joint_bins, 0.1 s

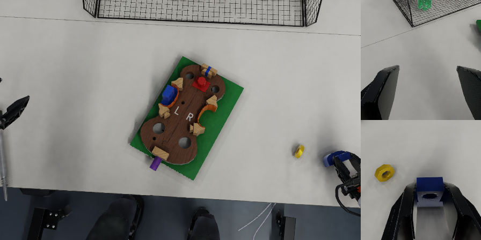R joints -40 -72 74 54 91 -24 58, 312 -333 52, 72 47 -51, 54 -84 0, 24. L joints 16 69 47 -12 -56 49 -37, 280 307 171, 82 -29 -50, -33 -94 0, 59. Camera 144 -33 823, 22 5 -97, 21 -98 0

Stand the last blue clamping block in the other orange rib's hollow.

129 128 128 127 128 128 126 37 128 128 128 128 128 128 128 185
